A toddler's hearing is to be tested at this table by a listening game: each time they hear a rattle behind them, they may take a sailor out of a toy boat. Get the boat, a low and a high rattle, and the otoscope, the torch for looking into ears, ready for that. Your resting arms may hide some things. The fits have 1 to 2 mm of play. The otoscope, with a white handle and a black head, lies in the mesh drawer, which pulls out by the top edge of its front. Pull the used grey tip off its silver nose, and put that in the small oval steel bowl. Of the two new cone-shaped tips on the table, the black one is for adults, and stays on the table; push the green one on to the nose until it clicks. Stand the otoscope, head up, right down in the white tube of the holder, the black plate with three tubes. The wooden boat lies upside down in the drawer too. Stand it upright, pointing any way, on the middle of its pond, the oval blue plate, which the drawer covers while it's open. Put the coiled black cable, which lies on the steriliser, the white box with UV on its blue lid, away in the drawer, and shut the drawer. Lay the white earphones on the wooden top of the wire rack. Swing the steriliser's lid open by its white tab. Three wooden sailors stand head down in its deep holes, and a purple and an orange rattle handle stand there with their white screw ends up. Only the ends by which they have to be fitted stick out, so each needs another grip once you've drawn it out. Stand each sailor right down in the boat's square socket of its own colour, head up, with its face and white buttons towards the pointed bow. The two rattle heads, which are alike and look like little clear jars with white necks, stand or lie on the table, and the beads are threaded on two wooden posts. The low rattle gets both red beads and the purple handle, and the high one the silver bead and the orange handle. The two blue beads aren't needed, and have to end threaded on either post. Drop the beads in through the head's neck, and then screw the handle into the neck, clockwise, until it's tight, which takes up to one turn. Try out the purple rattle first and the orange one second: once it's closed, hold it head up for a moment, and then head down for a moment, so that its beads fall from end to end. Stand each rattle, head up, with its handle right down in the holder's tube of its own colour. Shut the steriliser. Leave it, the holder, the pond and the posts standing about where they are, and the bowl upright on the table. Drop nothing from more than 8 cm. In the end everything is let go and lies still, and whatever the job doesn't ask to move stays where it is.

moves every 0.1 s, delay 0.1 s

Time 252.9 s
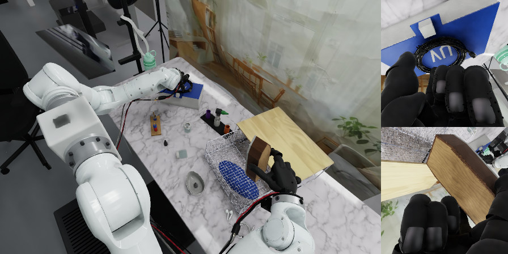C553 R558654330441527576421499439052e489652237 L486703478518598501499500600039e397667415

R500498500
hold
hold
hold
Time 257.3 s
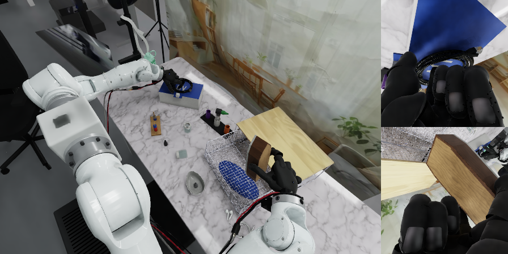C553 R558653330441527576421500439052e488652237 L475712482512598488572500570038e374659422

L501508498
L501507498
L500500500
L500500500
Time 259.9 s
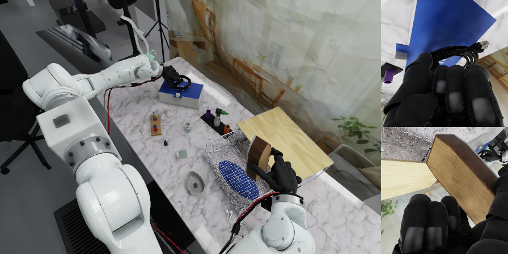C553 R558653330441527576421500439052e488652237 L475706482512599488572500570002e373658423

L501496501
L502496501
L501497501
L501498501
hold
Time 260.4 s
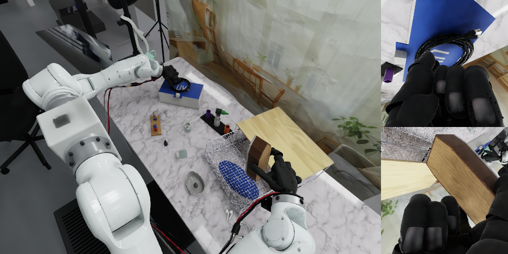C553 R558653330441527576421500439052e488652237 L475705482512599488572499570000e373658423

hold
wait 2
L502500499499495500536
L503499499499490500536
L506499495500486499519
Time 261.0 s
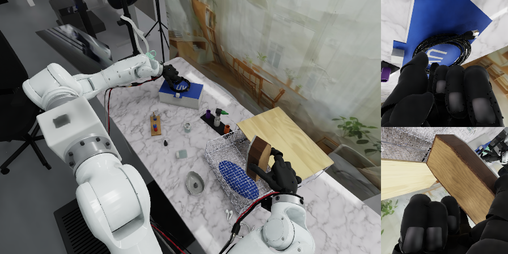C553 R558653330441527576421500439052e488652237 L475704483514598489566499575031e374659422

L507501494500483500500
L508502491498482500500
L509500491498482499500
L510499493499482499500
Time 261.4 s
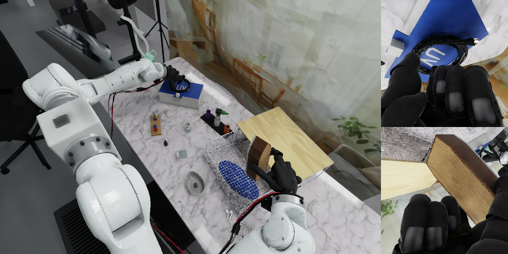C553 R558653330441527576421500439052e488652237 L477704483516598493543499590032e378663419

L510499493499482500500
L511499492499482500500
L511499492499482499500
L511500493499482499500
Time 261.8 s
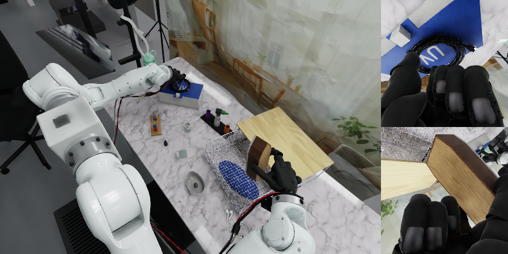C553 R558653330441527576421500439052e488652237 L480704481518598498516499599032e387666416

L510500493499482500500
L510500494499486500500
L509500495499489499500
L505500496499494500500
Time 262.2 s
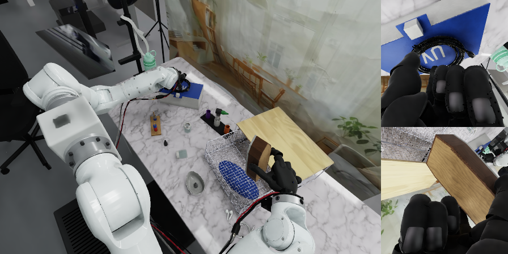C553 R558653330441527576421500439052e488652237 L482703481518598502493499600032e395667415

L503501496
L501501498
L501501498
L501501498
L501501498
hold
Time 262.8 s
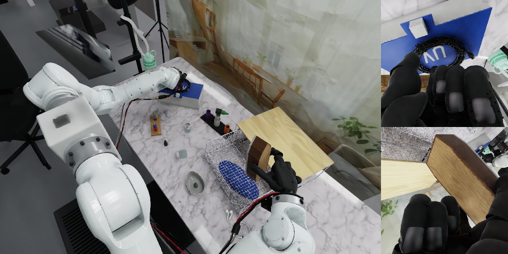C553 R558653330441527576421500439052e488652237 L483703480518598502492500600032e398667415

hold
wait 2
L501503500500498500500
L501506500500496500500
L502508498500495500500
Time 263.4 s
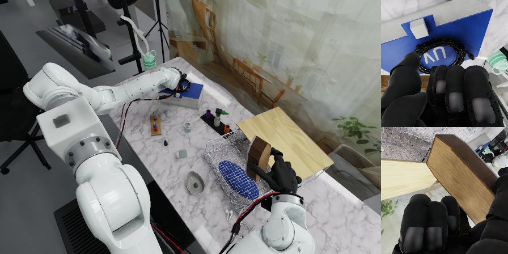C553 R558653330441527576421500439052e488652237 L483704480518598502489500599032e399668414

L502507499500495500500e511506488
L502506499500496500500e511507487
L501508498
L500509499
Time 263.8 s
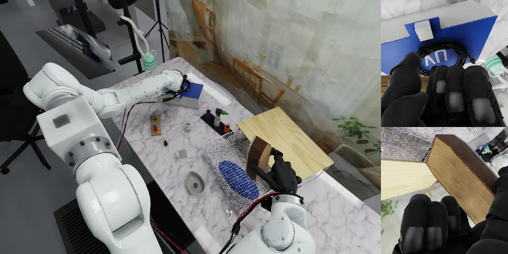C553 R558653330441527576421500439052e488652237 L484706479517598504484499599032e403669411

L499509500
L499509500499499500500e505506488
L499509500e506506487
L500510498
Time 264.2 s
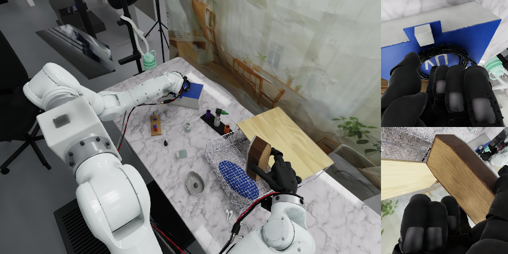C553 R558653330441527576421500439052e488652237 L484710479518598503482500598032e404670408

L499509500500499500500
L500507500
L500507499
L499507500e503504490
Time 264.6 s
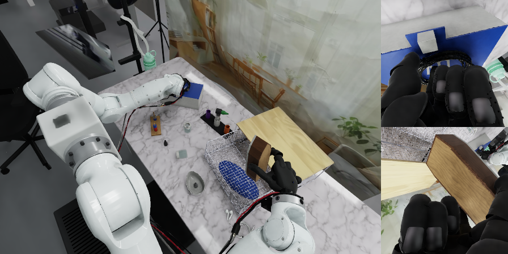C553 R558653330441527576421500439052e488652237 L484712479518598503482500598032e405671406

L499508500e504505488
L499509499
L500500500
L500500500500500500500
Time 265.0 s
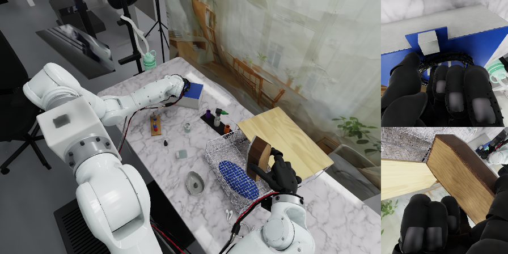C553 R558653330441527576421500439052e488652237 L485713480518598504481499598033e407672404

hold
hold
hold
hold
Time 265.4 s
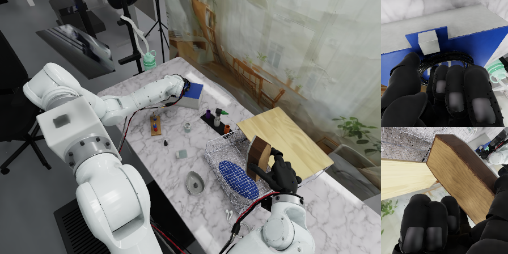C553 R558653330441527576421500439052e488652237 L485713480518598504482499598033e407672404

hold
L500501500500500500465
L500502500500500500465
L499502500500500500492
L499502500500500500493
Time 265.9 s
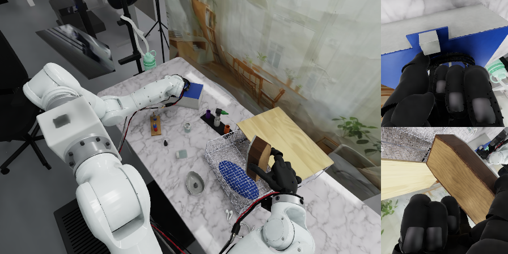C553 R558653330441527576421500439052e488652237 L485713480519598504482499598012e407672403

L499502500500500500493
L499502500e502501496
L498502500e502501496
L499502500
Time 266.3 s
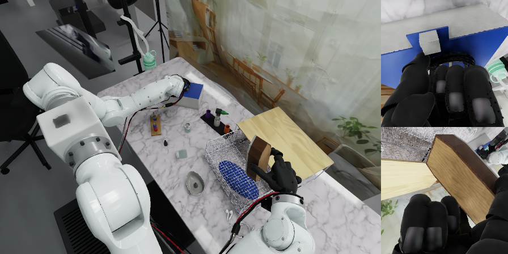C553 R558653330441527576421500439052e488652237 L485713480519598505482499598011e407673403

L499495500
L499488500
L500477501
L501469502
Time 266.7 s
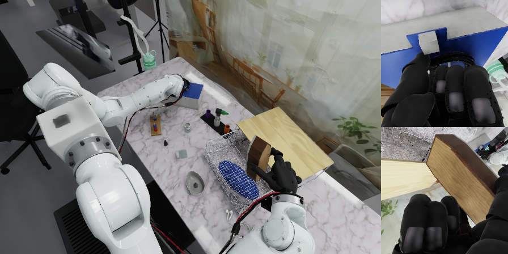C553 R558653330441527576421500439052e488652237 L484711479518598503481501598011e407672403

L503477503
L503489503
L501496502
L501496502
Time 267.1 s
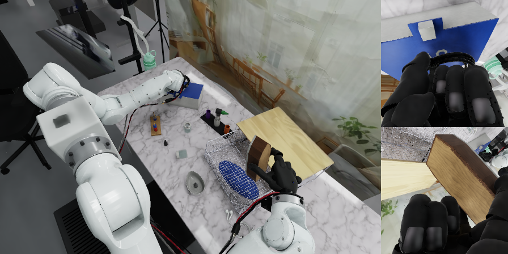C553 R558653330441527576421500439052e488652237 L484706479518598504482500598011e407672405

L501496502
L501497501
L501498501
hold
hold
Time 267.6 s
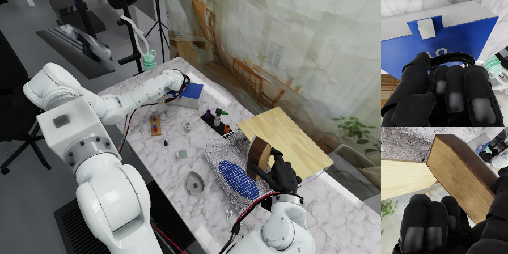C553 R558653330441527576421500439052e488652237 L485705480518598504482499598011e406672404

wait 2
L505497485499504500494
L509494471499508499494
L507497478499506499494
L506499477499506500494
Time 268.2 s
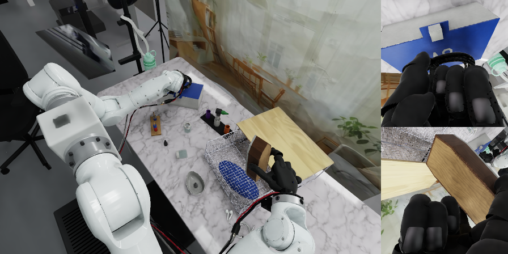C553 R558653330441527576421500439052e488652237 L487703473520598502488500599011e405673403

L509497470499508499494
L511496464499510499494
L507498474499506500494
L507497475499506499494
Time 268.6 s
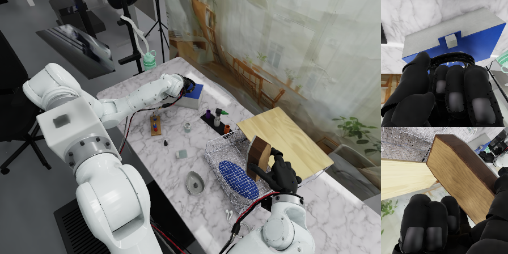C553 R558653330441527576421500439052e488652237 L491701462521598500499501600011e403675400

L509496469498509499494
L511496463498510499494
L508497474499506499494
L507497474499507499494
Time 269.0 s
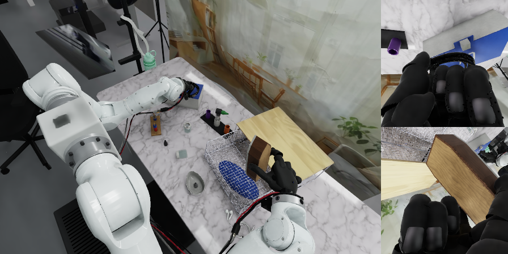C553 R558653330441527576421500439052e488652237 L495699451522597496510502600011e401676398

L509496469499509499494
L511496463498510499494
L507498474499506500494
L507497475499506500494
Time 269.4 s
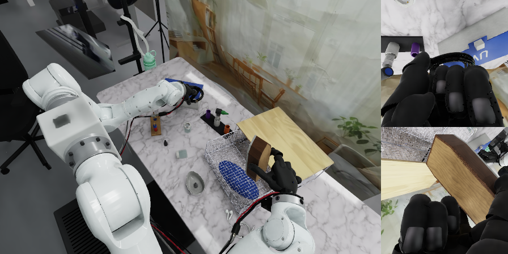C553 R558653330441527576421500439052e488652237 L499697440523597493521502598011e401677396

L509496468498509499494
L511495463498510499494
L507497475499507499494
L507496474499507499494
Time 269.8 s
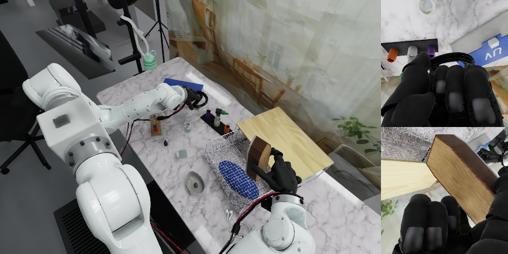C553 R558653330441527576421500439052e488652237 L503695429523597488532504595011e401677394

L509495469499508499494
L511495463499510499494
L507497474499507500494
L507497475499507499494
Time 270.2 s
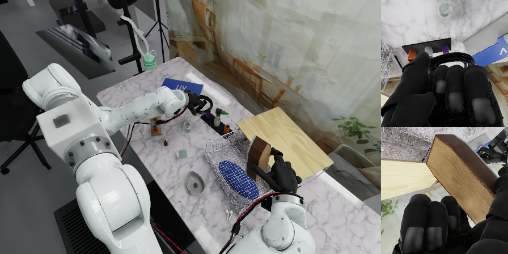C553 R558653330441527576421500439051e488652237 L507693419523596486541504591011e402678392

L510495469499508499494
L512494463498510499494
L508496474499507499494
L507495476499506499494
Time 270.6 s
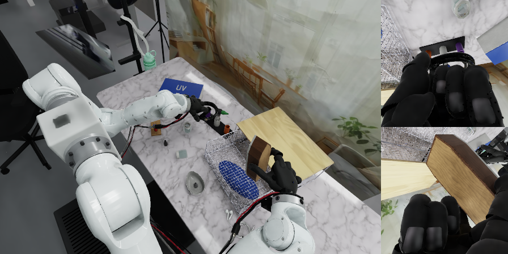C553 R558653330441527576421500439051e488652237 L511691407522596481552504585011e404678390

L509494469499508499494
L512493464499510499494
L508495475499507499494
L508495476499507499494
